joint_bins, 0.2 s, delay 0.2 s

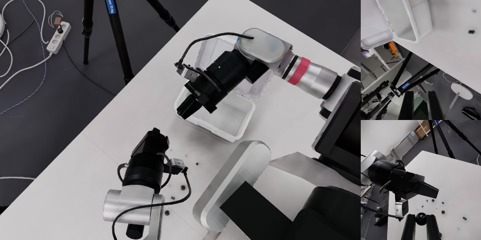R joints -8 -40 -4 -98 67 -73 39, 290 -171 274, 20 94 -29, 72 -34 -61, 14. L joints -30 24 -44 -109 -158 -44 29, 330 -79 214, 45 -67 -59, 14 70 -70, 17. Camera 151 19 940, 19 -24 -95, -78 -62 0

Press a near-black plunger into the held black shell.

128 128 128 128 128 128 128 0 128 128 130 138 127 105 88 50
